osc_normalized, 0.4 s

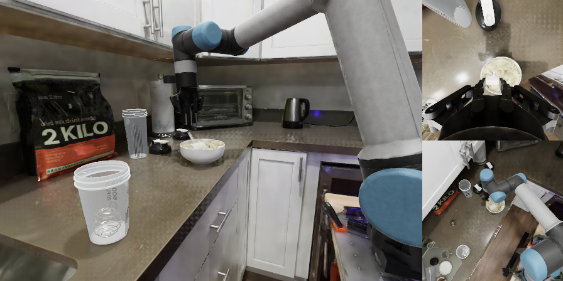R 607 -198 162, -8 3 -100, -45 -89 0, 34. Camera 246 527 276, 35 -91 -23, -93 -36 0

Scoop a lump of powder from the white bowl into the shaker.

[0.003, -0.035, -0.141, 0.000, 0.000, 0.000, 0.20]
